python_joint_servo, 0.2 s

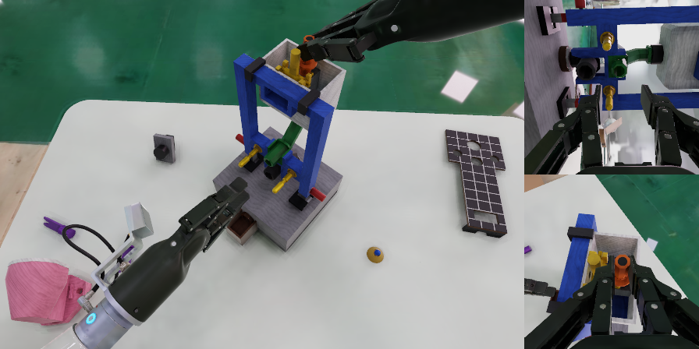R joints 128 -53 -74 59 -68 -66 52, 590 -51 361, 41 65 -65, 84 -54 -2, 14. L joints -44 56 58 -53 -23 56 -12, 472 52 172, 76 -65 0, -1 -1 100, 40. Camera 238 -3 651, 49 4 -87, 2 -100 -3
right.servo_j([2.235, -0.918, -1.299, 1.024, -1.178, -1.159, 0.904])
right.gripper.move(0.014)
left.servo_j([-0.763, 0.985, 1.004, -0.926, -0.403, 0.969, -0.207])
left.gripper.move(0.040)

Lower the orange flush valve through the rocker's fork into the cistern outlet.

right.servo_j([2.221, -0.917, -1.301, 1.029, -1.182, -1.148, 0.900])
right.gripper.move(0.000)
